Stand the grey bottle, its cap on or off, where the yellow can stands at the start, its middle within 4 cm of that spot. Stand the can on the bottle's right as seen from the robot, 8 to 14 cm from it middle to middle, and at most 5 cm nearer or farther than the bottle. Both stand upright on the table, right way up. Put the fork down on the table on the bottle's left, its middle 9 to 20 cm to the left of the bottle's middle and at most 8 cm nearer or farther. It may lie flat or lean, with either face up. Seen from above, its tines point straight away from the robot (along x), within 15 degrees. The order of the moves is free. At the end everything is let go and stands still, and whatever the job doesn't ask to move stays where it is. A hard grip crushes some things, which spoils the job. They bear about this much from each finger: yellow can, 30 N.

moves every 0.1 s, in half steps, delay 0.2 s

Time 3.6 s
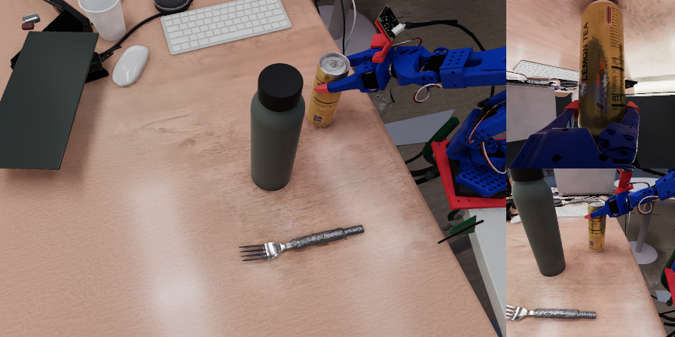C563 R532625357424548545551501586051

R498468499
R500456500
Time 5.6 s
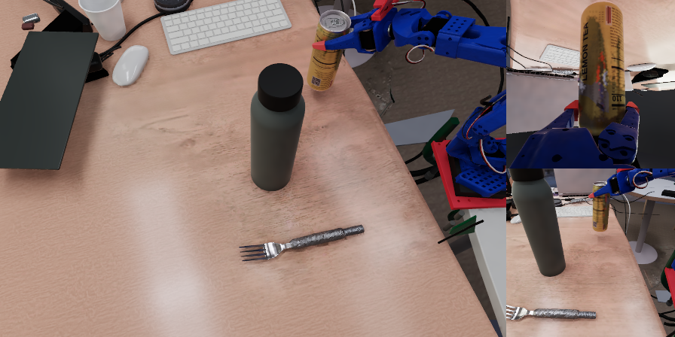C563 R533615375434547559567501574051

R508512548499514498490
R509512544499512498490
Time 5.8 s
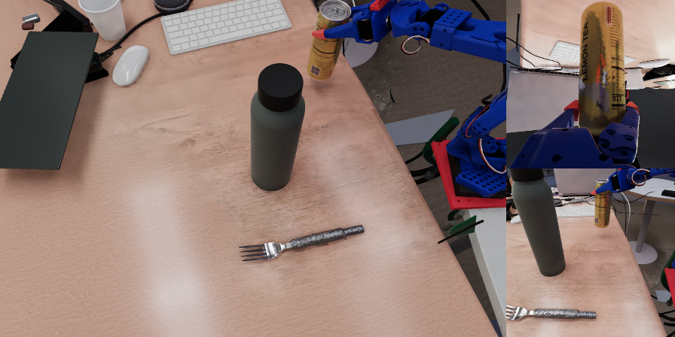C563 R534616380437547562570501571051

R504520522498506499490
R505530512
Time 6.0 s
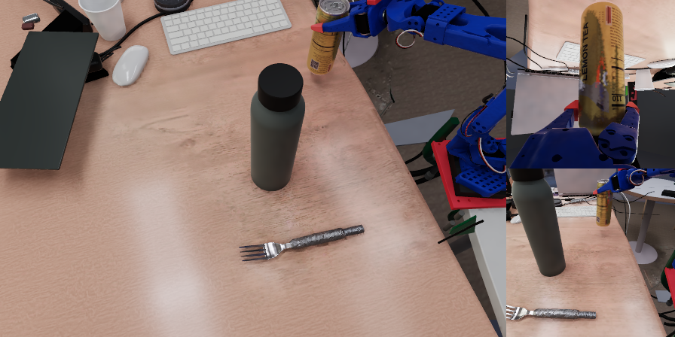C563 R534616383439547564572501569051

R504530507
R505528505
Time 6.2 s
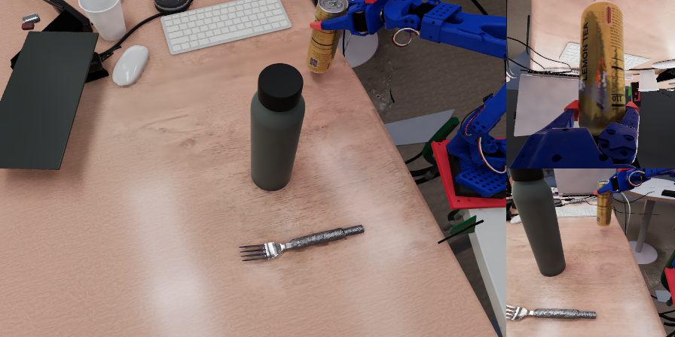C563 R534618384439546565573501568051

R505524504
R505522504498502499490
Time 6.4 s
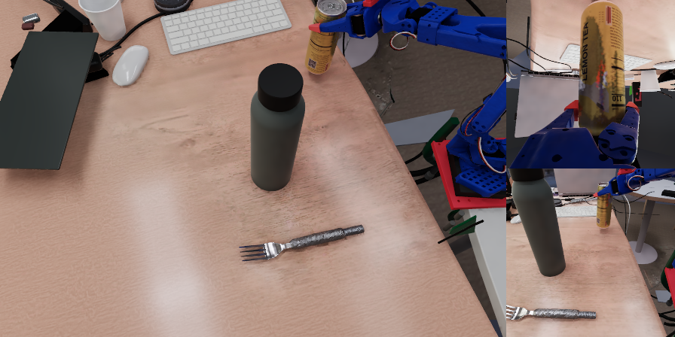C563 R534620384439546565573501568051

R504524501
R503522503
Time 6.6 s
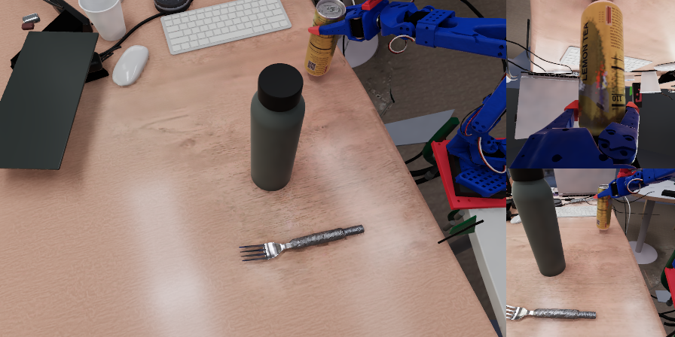C563 R534621384439546565573501568051

R503520503
R505516504
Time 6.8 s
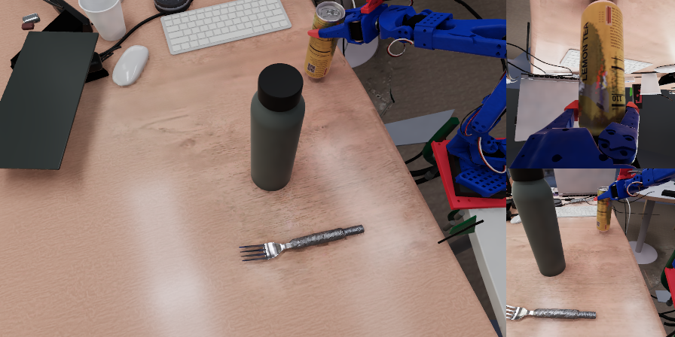C563 R534623384439546565573501568051

R506510502
R505508504496502499518
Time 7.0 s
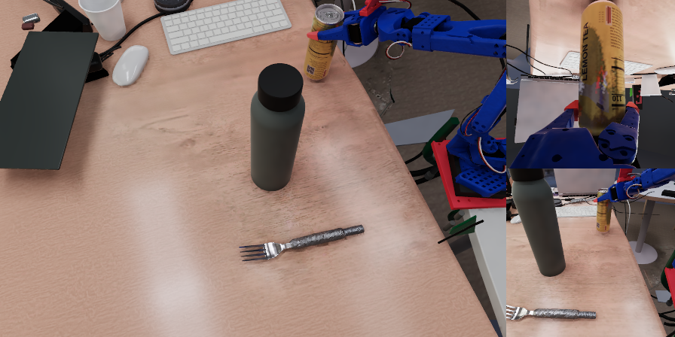C563 R534624384439546565573501568051

R505508504499502498518
R505506504498502499514
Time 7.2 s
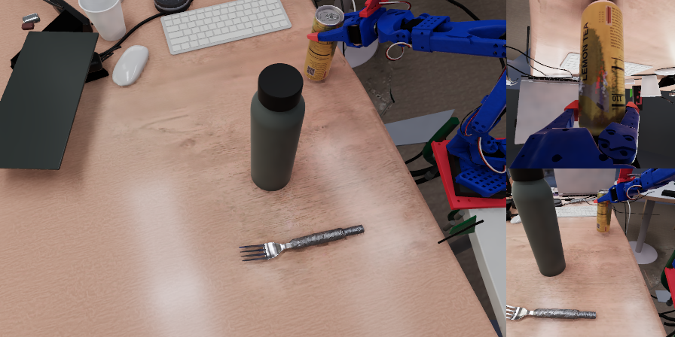C563 R534624384440547565573501568054

R504506501
R501504502
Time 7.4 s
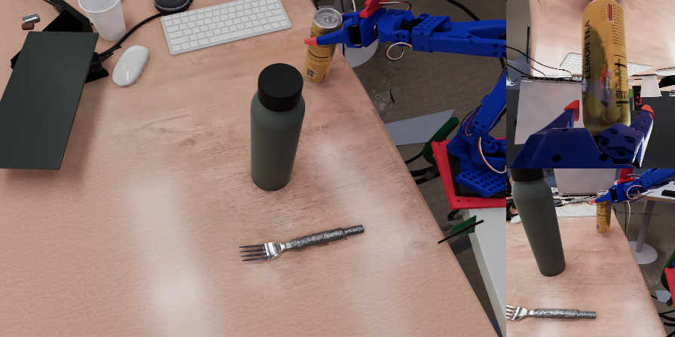C563 R534624384440547565574501568068

R502504501
hold
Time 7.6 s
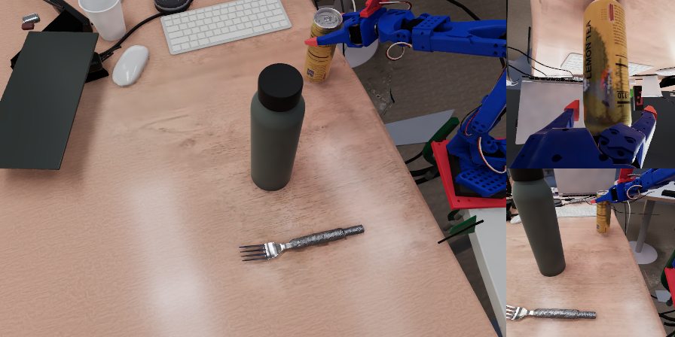C563 R534625384440547565574501568068

hold
hold
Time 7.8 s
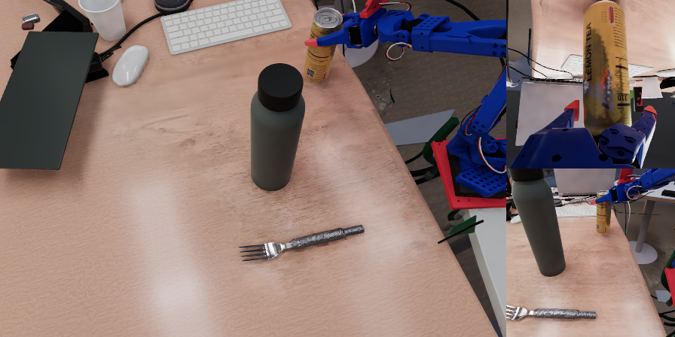C563 R534625384440547565574501568068

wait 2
R517498490500502500500
R534494480502504501500
R538490467
R536492458
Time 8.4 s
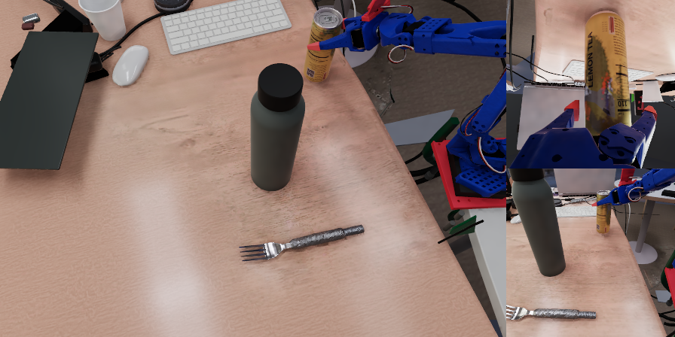C563 R538626382442549565575501566068

R517488446503490503510
R497484433507482506510
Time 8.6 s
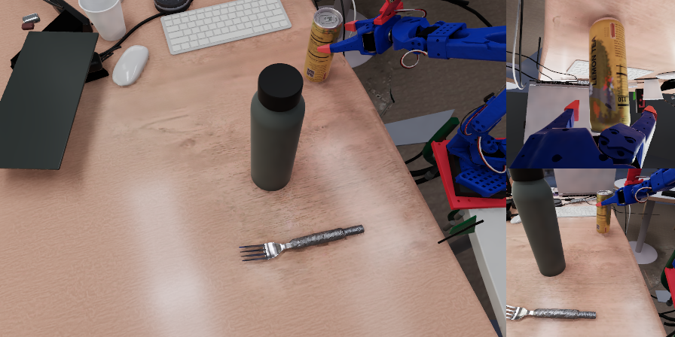C563 R542625378442548565575501566068

R490486445507482506507
R484488446507480506510
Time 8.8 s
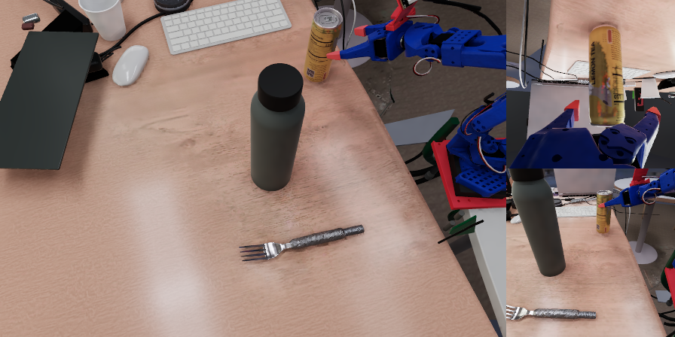C563 R543623373438546564572501569076

R476480437508474508509
R476482442506476508506
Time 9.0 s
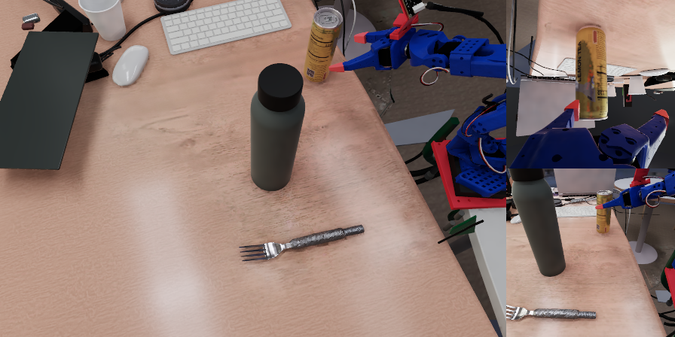C563 R542622368434543561568501573080

R476484444504476509506
R472482436504472509505
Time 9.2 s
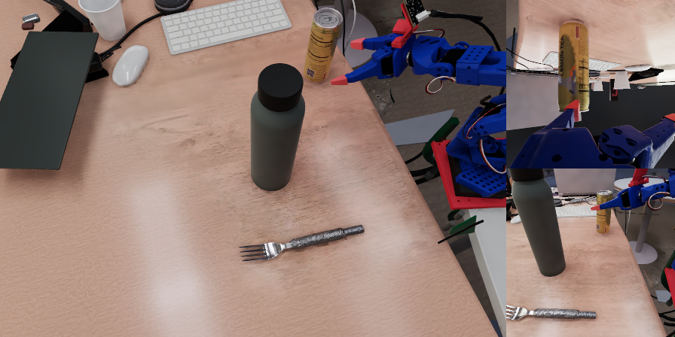C563 R539619362427539556561501579086

R477484446504476509500
R477484448504476509500
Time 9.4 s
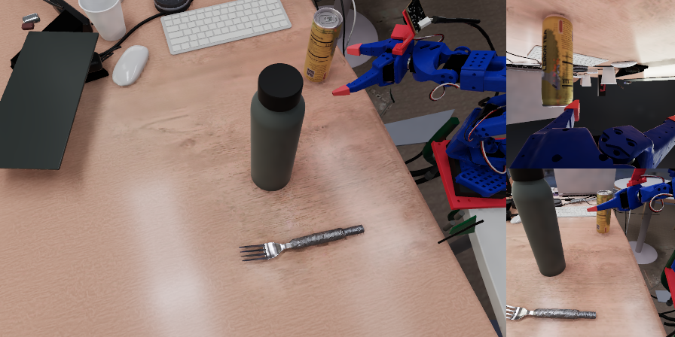C563 R536617356420535549552501585090

R471480438504470509500
R476480450504476509500
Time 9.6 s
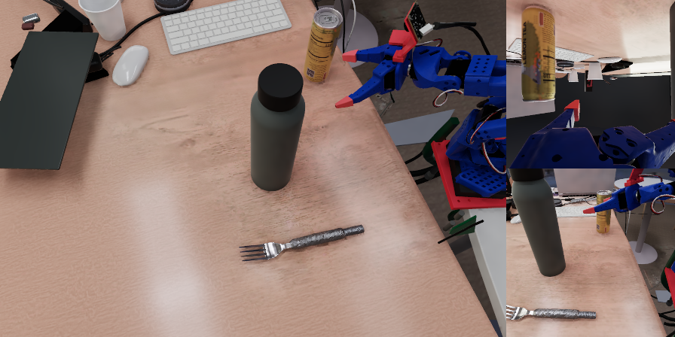C563 R534617351416534543546501589090

R477480454503478511500
R474478450503476511500
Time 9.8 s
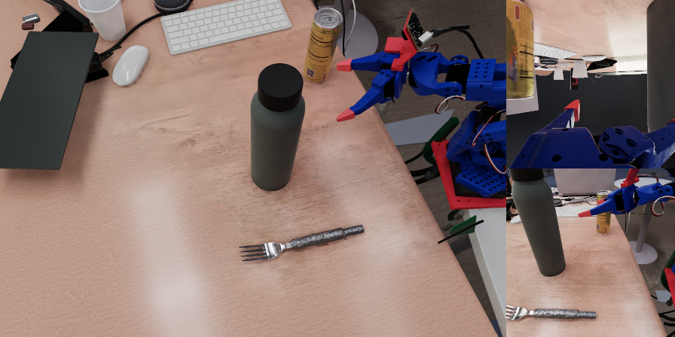C563 R532616346412532535537501593090

R478484452502478509500
R486486469502486507500
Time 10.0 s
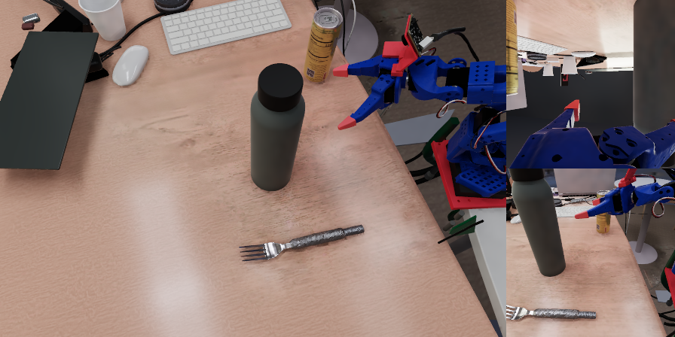C563 R529614341408528528529501596090

R488492474501488504500
R486490474501488504500
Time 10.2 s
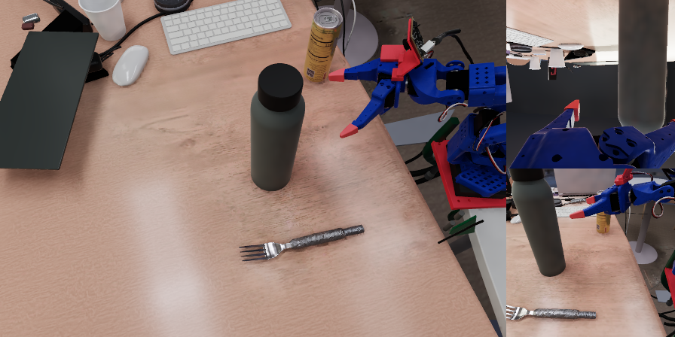C563 R528612338406525524525501597090

R486488475501488504500
R489490478501490504500
